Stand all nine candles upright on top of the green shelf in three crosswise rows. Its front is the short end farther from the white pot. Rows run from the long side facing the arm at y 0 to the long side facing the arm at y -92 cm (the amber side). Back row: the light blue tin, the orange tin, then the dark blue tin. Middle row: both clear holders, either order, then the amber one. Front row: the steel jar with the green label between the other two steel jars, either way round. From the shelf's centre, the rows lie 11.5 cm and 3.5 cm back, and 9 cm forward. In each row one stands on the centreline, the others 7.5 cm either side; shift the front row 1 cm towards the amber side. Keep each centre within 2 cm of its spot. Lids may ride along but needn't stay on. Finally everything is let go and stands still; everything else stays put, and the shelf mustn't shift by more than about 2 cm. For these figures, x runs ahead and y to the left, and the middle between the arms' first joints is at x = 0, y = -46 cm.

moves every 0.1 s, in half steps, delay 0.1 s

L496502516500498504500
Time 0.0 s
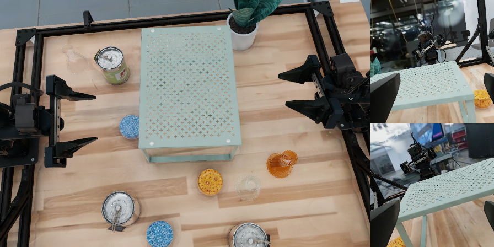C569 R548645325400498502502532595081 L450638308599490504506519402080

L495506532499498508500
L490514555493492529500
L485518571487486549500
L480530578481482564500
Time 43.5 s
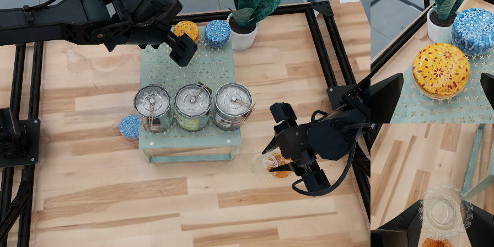C569 R540649291442579482469499595035 L491646364554570547566499425074

R526382579500508500490 L429502469502530502500
R520382582500508500490 L416506457502538502500
R506388585502508500490 L411514443500538500500
R495396590502510500490 L414518435500534500500
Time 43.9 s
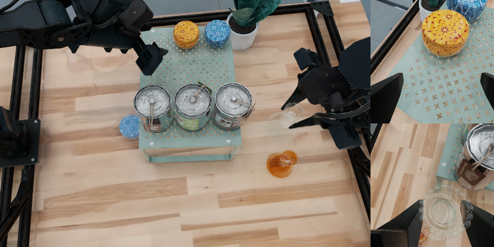C569 R544626307441579485475500597035 L475646356563570533546500411074

R471414592502510500490 L423528422500526500500
R455432588500508500490 L430532417500520500500
R429460583500508500490 L437542409500514500500
R416480580500508500490 L443544408500510500500
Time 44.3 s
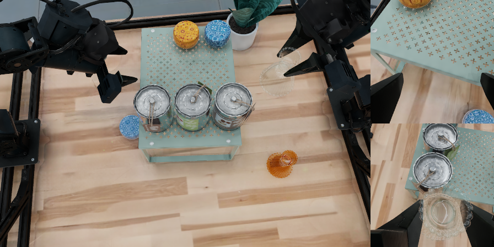C569 R535611325440579489481499598035 L461652339568570522532499405074

R396510572500508500490 L443550410498506502500
R387528567502508500490 L442548414
R384550557 L447542426
R386564551500504500490 L453536443
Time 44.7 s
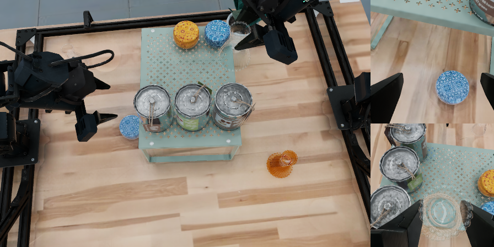C569 R513617339440580493487499599035 L450661322568570520529499404074

R401572540 L467524465
R414576532500504502490 L478516476
R448560517 L491506491
R473544507 L496502498
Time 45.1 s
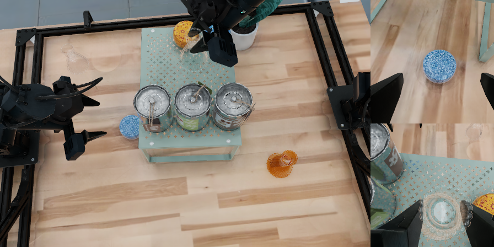C569 R496632345440580494489499599035 L445664316568570521529499404074

R491518505
R496504502
hold
hold
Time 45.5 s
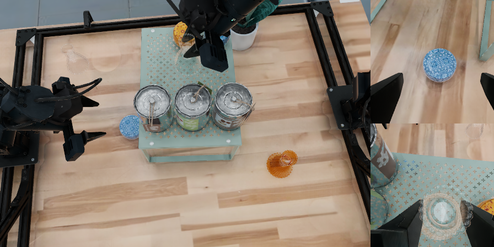C569 R495634345439579494489499599035 L445664317568570521530499405074

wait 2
R500508500 L508512501500502500506
R500518502 L514526503500502500506
R500526502 L529552507
R500528500 L541576510
R500524500 L549586513
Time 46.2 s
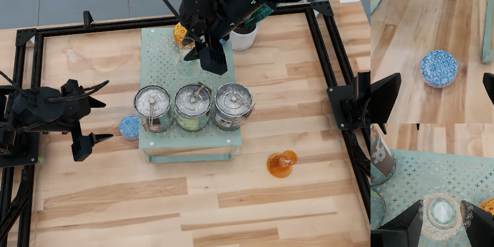C569 R495639345440580494489499599035 L450674318568570521529499404079

R500518500 L549590515
R500512502 L541574512
R498506500 L533560509
L521538506
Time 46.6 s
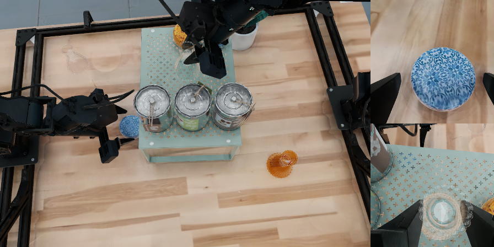C569 R495641345439579494489499599035 L458687320569570520529499404079

L512524503
R502504500 L504512500
L502506500
hold
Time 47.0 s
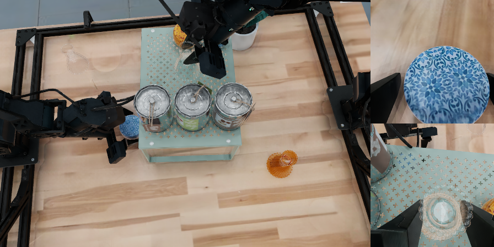C569 R495641345439579494489499599035 L460692321568570520529499404079

hold
hold
hold
R500502498500500498529 L500500500500502500460
R500502500500500498529 L498500500500502500460
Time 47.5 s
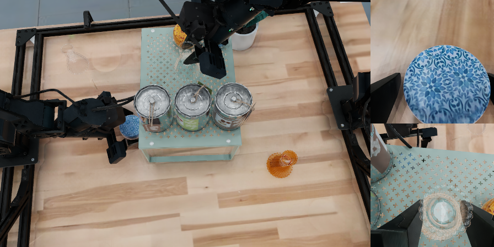C569 R495641345439579494489499599037 L460692321568570520529499404068

R500500502500500500525 L498500500500500500460
R498496500500500502506 L500500500500500500460
R500498500 L500500500500500500460
L500500500500500500460
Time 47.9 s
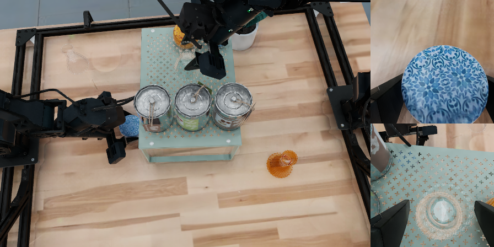C569 R495642345440580494489499599062 L460692321569570520528499404064

hold
R508488499 L500490500
R514478501 L500484500
R524464502 L499478506
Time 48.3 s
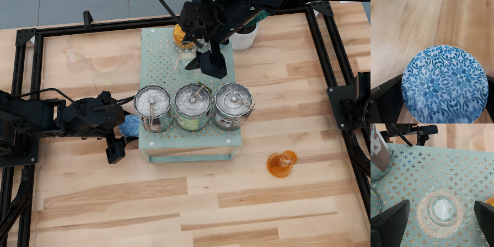C569 R497639345440580494489499599062 L460691321568571520528499404064

R530458503 L497474510
R543464490 L492460523
R550470481 L486448535
R574472459 L481430548
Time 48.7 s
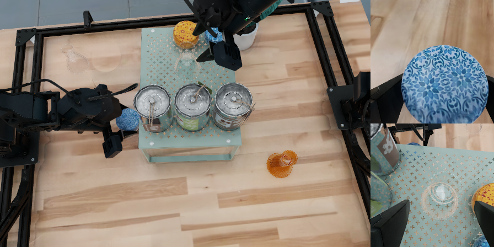C569 R504632344439579494489499599062 L458683325568570520529499404064

R594474447 L479420552
R605482432 L480412556
R608492428498498500500 L482410557502498500490
R606512424 L490412557
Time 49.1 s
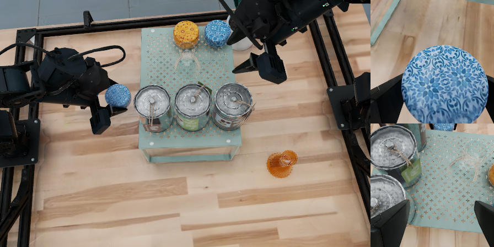C569 R524627331439579494488499599062 L454666336568570520530499404064

R602528424498496502500 L500412558
R596548425500494502500 L514424558
R590558429500492504500 L524434559
R583572434497490506500 L542450560500498498490
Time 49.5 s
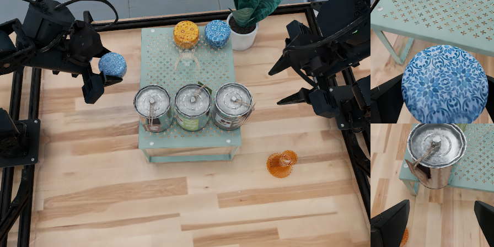C569 R544635316438578490483499599062 L457651348568570521530499405064

R581582438497488506500 L554460562
R578588443497484508500 L566476561
R577592449497482510500 L574486564
R569584457495482510500 L567496555
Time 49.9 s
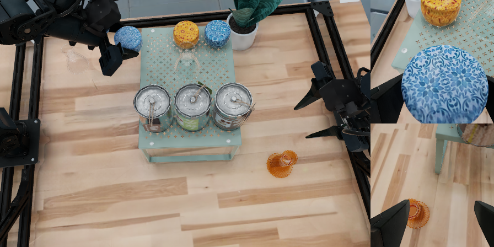C569 R561652304436574482472499596062 L469646360568570521531499405064

R562576464497484508500 L556502546
R545554476498492504500 L535504530
R530534485 L522504518
R511514493 L511502507
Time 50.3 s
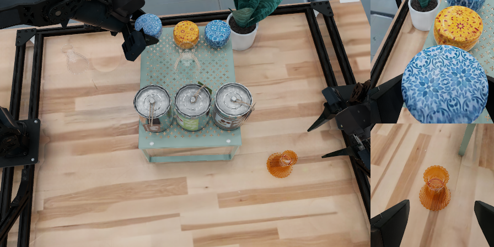C569 R570663299434571476466500594062 L477647367568570521531499405064

R502504498 L504500502
hold
hold
hold
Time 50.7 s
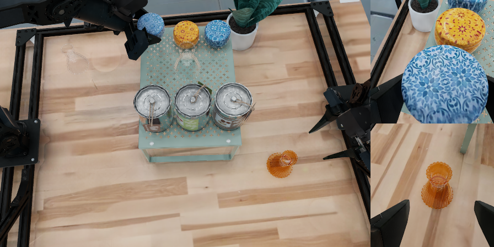C569 R570664299434571476466500594062 L478647367568570521531499405064

R490510497500498502505 L502506500
R479520492500498502505 L506516499
R457540484 L506526497
R440556478 L506528497
R440554480 L502526500
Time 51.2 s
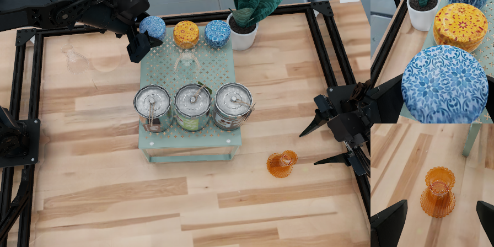C569 R563671296433570475466500594066 L479651367568570521531499405064

R449546483 L500520500
R467530489 L500514500
R480520494 L500510500
R492510497 L500504500
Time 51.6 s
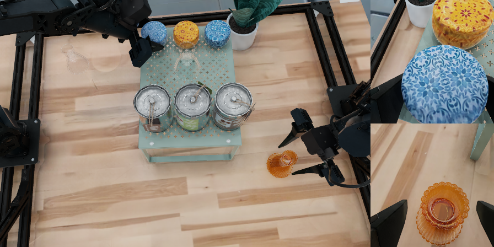C569 R556678293434571476465500594066 L479654367568570521531499405064

R498504500
hold
hold
hold
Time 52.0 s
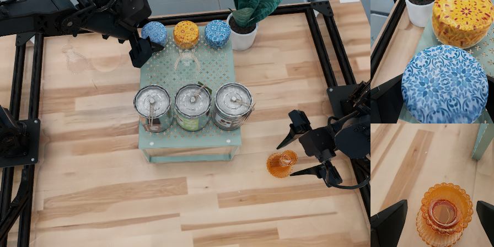C569 R555678293434571476465500594066 L479654367568570521531499405064

hold
R500500500500500500460 L500500502502500500514
R500500500500500500460 L500500500502500500512
R500500500500500500460 L500502500500500500510
R500500500500500500466
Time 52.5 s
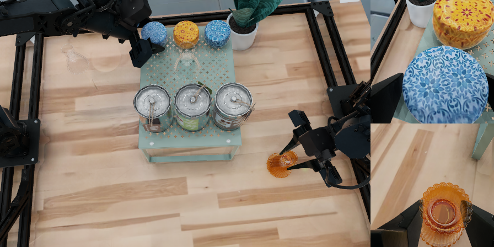C569 R555679293434571476465500594035 L479654367568570522531499405074

R500500500500500500467
R500500500500500500467
R500490502 L492488497
R500478500 L484478494
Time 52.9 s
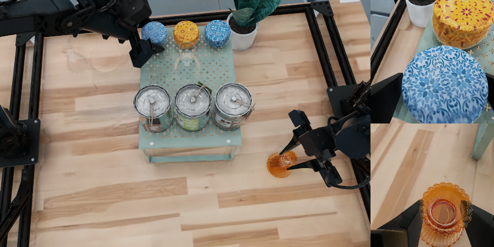C569 R555678293434571476465500594035 L479654367568570522531499405074

R491466511 L477464492
R483458524 L471456491
R473436548500504502490 L467470493
R467416565502506502490 L462490494
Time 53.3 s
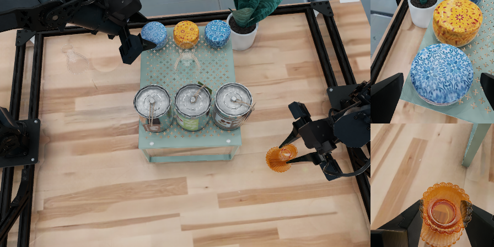C569 R553671297434571476466500594035 L474647365568570522531499405074

R466402579502508502490 L435510491500496502500
R470396583502508500490 L404520490500494502500
R469396585500510500490 L380530492500486504500
R469398587500510500490 L368532495500480504500
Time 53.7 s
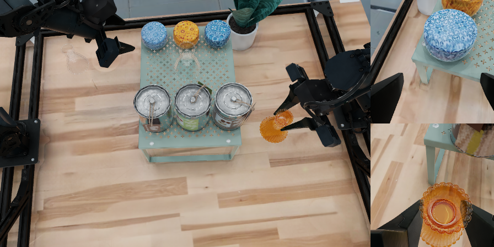C569 R546650315432571482473499596035 L456650364566571525535499406074

R459414588502508500490 L362536496497468506500
R447426587502506502490 L363536498495462508500
R425450585500506502490 L365538503493452507500
R409466585500504500490 L365540505493446509500
